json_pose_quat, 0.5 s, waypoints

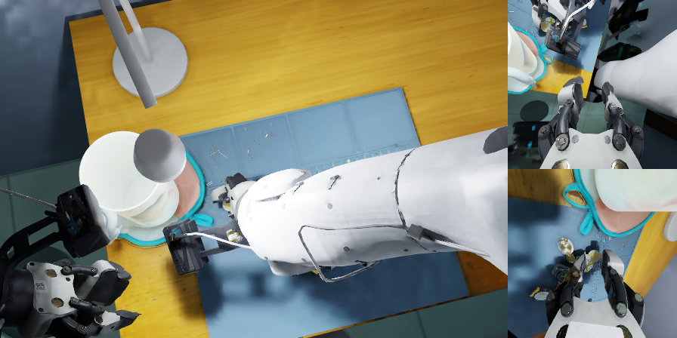R 353 -6 45, 26 29 -92, 92 22 33, 28. L 224 128 218, -14 -70 -70, -79 -34 51, 31. Camera 217 -24 826, 23 -3 -97, -12 -99 0
{"right": {"position": [0.353, -0.006, 0.045], "rotation": [0.014, 0.594, 0.780, 0.198], "gripper": 0.028}, "left": {"position": [0.224, 0.128, 0.218], "rotation": [0.372, 0.811, -0.436, 0.113], "gripper": 0.031}}

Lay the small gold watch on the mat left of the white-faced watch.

{"right": {"position": [0.348, -0.002, 0.023], "rotation": [0.056, 0.590, 0.781, 0.197], "gripper": 0.042}}
